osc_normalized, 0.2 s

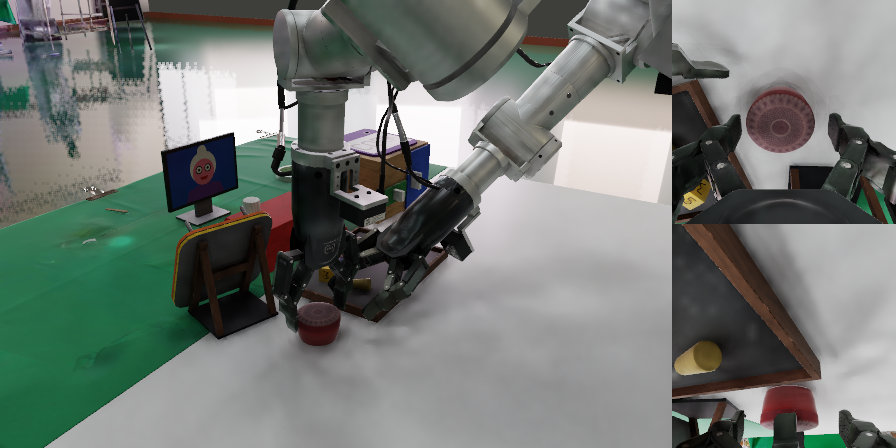R 309 172 44, 35 77 -53, -91 41 0, 84. L 330 222 38, 5 -1 -100, 26 97 1, 82. Camera -96 820 501, 50 -76 -40, -84 -55 0

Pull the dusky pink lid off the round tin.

[0.000, 0.000, 0.000, 0.000, 0.000, 0.000, -0.40, -0.001, -0.003, -0.001, -0.008, -0.005, 0.005, 0.31]
